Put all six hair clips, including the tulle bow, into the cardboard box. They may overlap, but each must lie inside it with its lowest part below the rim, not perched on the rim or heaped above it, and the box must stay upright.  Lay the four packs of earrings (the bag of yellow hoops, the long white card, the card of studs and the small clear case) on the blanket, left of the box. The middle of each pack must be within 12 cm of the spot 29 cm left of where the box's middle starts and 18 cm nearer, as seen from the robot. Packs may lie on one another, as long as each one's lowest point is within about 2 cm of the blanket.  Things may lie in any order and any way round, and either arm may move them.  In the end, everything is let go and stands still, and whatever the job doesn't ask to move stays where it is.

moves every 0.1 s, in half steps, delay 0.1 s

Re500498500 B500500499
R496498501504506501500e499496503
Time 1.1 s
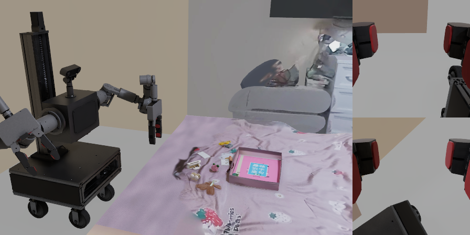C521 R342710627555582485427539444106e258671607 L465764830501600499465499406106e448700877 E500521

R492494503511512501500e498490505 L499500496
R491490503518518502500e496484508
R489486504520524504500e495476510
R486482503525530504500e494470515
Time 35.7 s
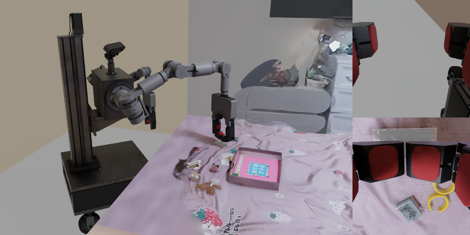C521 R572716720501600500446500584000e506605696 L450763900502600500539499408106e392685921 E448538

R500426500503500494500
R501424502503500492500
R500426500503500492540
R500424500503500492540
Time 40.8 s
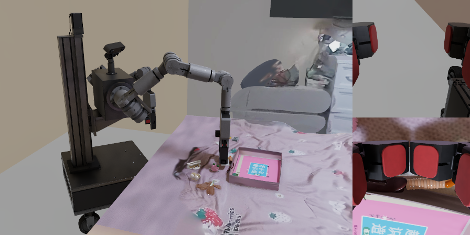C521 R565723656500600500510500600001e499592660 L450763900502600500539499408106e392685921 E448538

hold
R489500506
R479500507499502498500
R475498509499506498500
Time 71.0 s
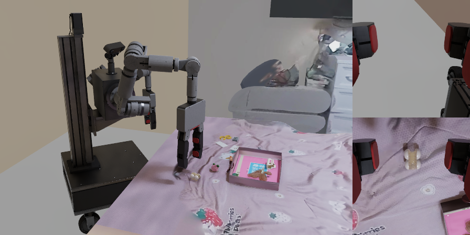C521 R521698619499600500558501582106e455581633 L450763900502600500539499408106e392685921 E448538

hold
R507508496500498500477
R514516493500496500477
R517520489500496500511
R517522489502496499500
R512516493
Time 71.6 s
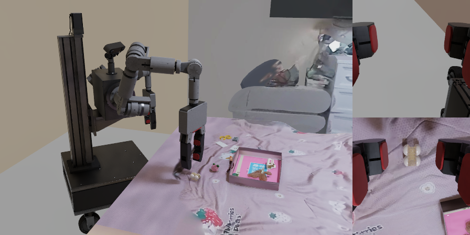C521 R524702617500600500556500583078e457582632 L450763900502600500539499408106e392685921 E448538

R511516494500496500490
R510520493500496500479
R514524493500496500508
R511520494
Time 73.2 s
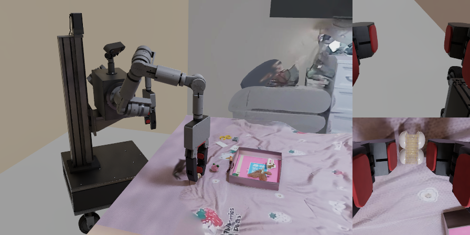C521 R529717615501600500552499585044e463586627 L450763900502600500539499408106e392685921 E448538

hold
R500500500500500500474
R500500500500500500474
R499500498500500500486
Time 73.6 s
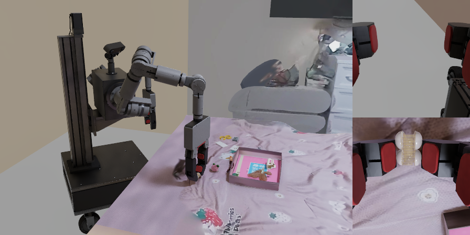C521 R529718615501600500552499585018e463586627 L450763900502600500539499408106e392685921 E448538

hold
hold
hold
R500472500
R500446500
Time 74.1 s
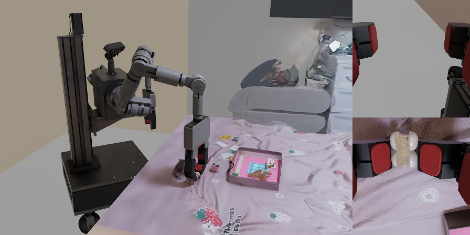C521 R528717615500600500552500585009e463586627 L450763900502600500539499408106e392685921 E448538

R502436499
R500436500
R498436501
R500434500
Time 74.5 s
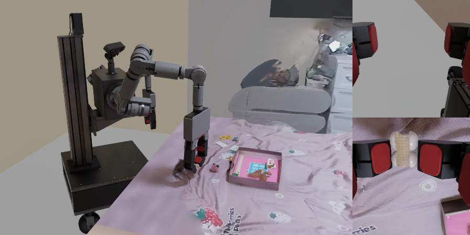C521 R527705614500600500553500585009e462584629 L450763900502600500539499408106e392685921 E448538

R500462500
R498490501
hold
hold
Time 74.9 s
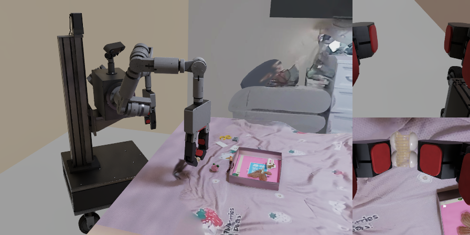C521 R529698614501600500553500585009e461583631 L450763900502600500539499408106e392685921 E448538

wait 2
R512494501e510498506
R545482508496500497497e530494523
R585470519492498493497e554492542
R624462538492494489497e575494560
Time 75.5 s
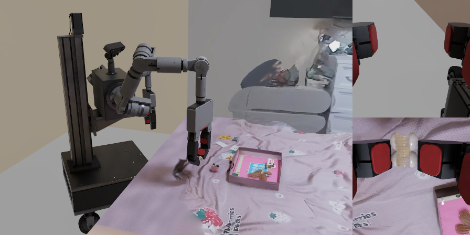C521 R534696616502600498552501585009e466583634 L450763900502600500538499408106e392685921 E448538

R651466563493490486497e592502576
R663480590493486486497e603516583
R665496614495484487497e608532588
R652516630499482489497e607546586
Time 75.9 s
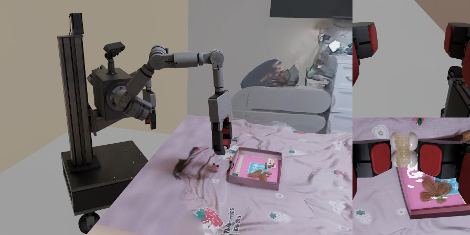C521 R566690630512599493546500589009e485585649 L450763900502600500538499408106e392685921 E448538

R631534637501480493497e596558578
R602544629504482495497e578560567
R570542603505488497497e557550552
R538528564504492498497e531530529
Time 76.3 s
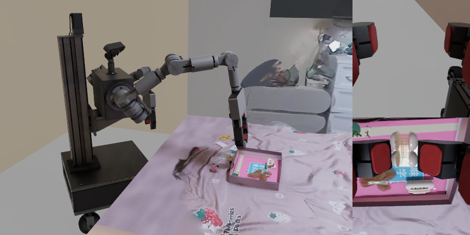C521 R594698661519598499532495595009e503595665 L449763901502600500539499408106e391685921 E448538

R513512525e512512510
R502502504
hold
hold
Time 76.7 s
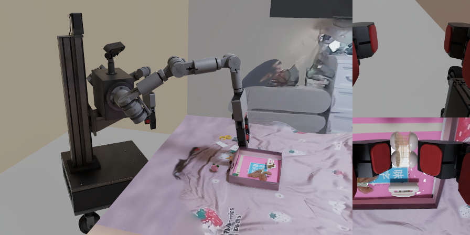C521 R595700664519598499531495595009e506598668 L449763901502600500539499408106e391685921 E448538

hold
R499512498499500503497
R500524500
R498530501500502504497
R500522500e515520503
R499522498499500503497
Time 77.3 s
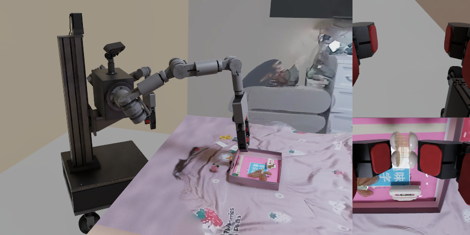C521 R595704663517599498532496595009e508601668 L449763901502600500539499408106e391685921 E448538

R500526500500500504497
R500528500
R497526499
R500524500499500503497
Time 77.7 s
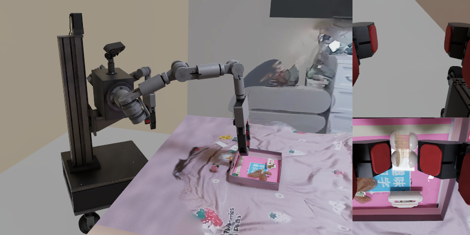C521 R595710663515599498532497595009e510604668 L449763901502600500539499408106e391685921 E448538

R500526500
R500528500
R500522500501500502497
R500510500501500502517
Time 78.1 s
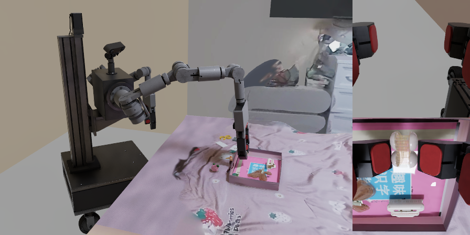C521 R595714663514599498532497595009e511605668 L449763901502600500539499408106e391685921 E448538

R500502500501500502517
R498498501500500500538
R500498500500500500522
R500494500500500500529
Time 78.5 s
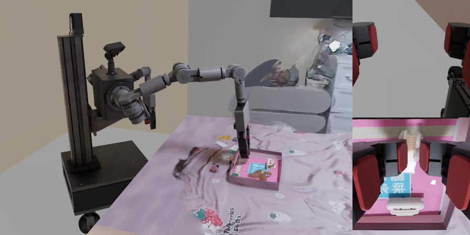C521 R596714663514599499532497595046e512606668 L449763901502600500539499408106e391685921 E448538

R497496499500500500517
R498492501
R500486500500500500509
R500460500499500498500
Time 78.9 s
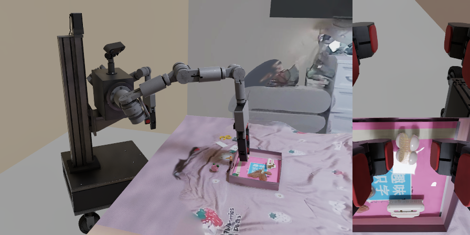C521 R595713663513599499532497595054e511605668 L449763901502600500539499408106e391685921 E448538

R500434500499500494506
R501422502500500491540e467452497
R501418502500500491540
R500452500499500494521
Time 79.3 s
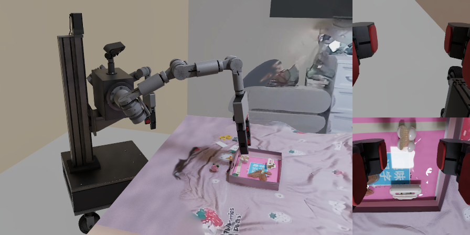C521 R595699663518598498532496595103e508600668 L449763901502600500539499408106e391685921 E448538

R500486500
R501496502
hold
hold
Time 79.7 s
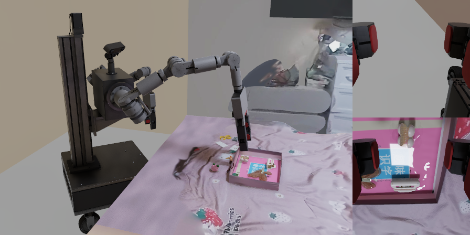C521 R595696664520598498532495595106e505598668 L449763901502600500539499408106e391685921 E448538

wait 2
R492498493501502502500e497496495
R465494473500506504500e482480482
R432488452499510507500e459460470
R402486434501512511500e441448456
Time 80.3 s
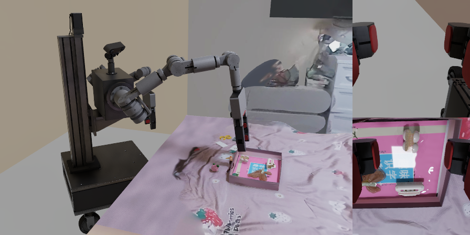C521 R590696660517598498534496594106e503595666 L449763901502600500539499408106e391685921 E448538

R379490428502514512500e430446449
R363500432503516514500e421450444
R359506443504514516500e421458444
R371510457505512513500e428470450
